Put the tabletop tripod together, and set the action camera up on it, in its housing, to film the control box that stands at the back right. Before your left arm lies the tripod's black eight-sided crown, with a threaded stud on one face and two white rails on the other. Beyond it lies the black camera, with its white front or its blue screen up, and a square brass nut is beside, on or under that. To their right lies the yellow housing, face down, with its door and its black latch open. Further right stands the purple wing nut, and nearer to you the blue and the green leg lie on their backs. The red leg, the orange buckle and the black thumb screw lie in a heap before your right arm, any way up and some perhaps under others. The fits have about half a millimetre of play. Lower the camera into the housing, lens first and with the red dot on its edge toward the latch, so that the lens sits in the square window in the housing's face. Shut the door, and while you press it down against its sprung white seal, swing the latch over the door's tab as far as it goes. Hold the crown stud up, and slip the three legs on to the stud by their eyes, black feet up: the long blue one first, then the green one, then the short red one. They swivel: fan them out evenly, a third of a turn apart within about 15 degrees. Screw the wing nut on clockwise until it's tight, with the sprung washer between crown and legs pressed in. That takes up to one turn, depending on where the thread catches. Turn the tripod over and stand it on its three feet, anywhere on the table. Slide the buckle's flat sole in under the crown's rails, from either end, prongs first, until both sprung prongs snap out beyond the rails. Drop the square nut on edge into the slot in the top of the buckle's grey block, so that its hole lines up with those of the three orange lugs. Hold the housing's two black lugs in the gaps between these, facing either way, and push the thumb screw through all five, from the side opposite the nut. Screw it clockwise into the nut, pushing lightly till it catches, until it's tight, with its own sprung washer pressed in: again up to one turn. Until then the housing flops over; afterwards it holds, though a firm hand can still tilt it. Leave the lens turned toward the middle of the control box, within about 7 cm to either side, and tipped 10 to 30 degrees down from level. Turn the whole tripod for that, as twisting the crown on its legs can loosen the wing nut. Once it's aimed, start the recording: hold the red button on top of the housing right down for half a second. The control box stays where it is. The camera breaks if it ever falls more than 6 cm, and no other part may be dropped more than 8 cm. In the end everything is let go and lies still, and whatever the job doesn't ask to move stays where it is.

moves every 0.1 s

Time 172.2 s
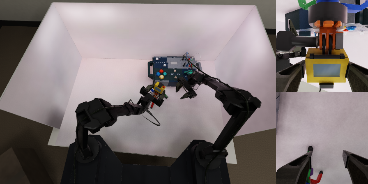C565 R566710339476596485547498412050 L529687343558533574421500562060

R534501516532467489500
R532497517530467488500
R530495517528466487500
R527492516527465485500
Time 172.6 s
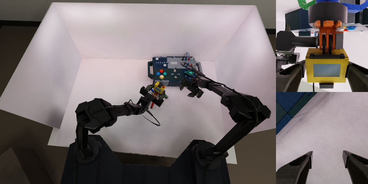C565 R576710345491599512580514442050 L529687343558533574421500562060

R525491516526464484500
R521489515525464483500
R518488514524464482500
R514486513523464481500
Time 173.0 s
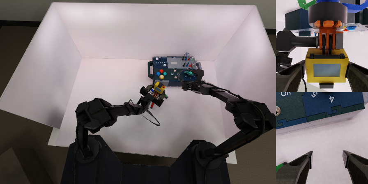C565 R582706349500592539599505487050 L529687343558533574421500562060

R510485512522464480500
R505484509522464479500
R502485507521464479500
R497486504521464478500
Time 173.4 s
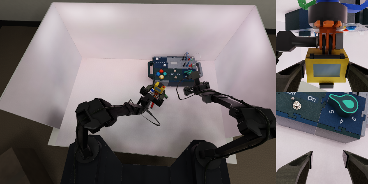C565 R583701353500580561592477530050 L529687343558533574421500562060

R493486503521464478500
R489487499521466479500
R486488496520466479500
R481491493521465479500
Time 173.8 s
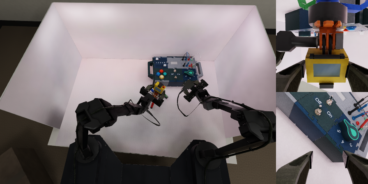C565 R578696352490564576561443556050 L529687343558533574421500562060

R477493490521465479500
R473496485522465480500
R469501480521465481500
R466505475522465483500
